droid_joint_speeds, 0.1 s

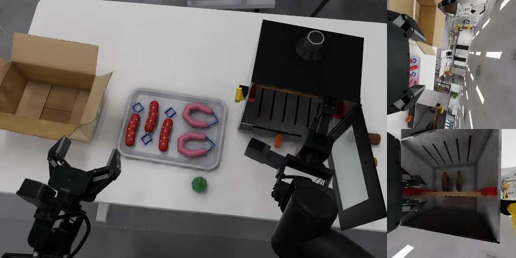R joints -26 -29 68 -92 23 65 -38, 532 -199 180, 98 -21 0, 0 0 100, 30. L joints 31 7 5 -103 18 -19 -12, 378 264 182, 99 -12 -2, -11 -98 15, 107. Camera 153 21 894, 37 6 -93, 17 -99 0

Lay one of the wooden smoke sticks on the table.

[-0.06, 0.04, 0.00, 0.05, 0.00, 0.03, 0.02, 1.00, 0.02, 0.01, -0.02, -0.01, 0.02, -0.01, 0.03, 0.00]
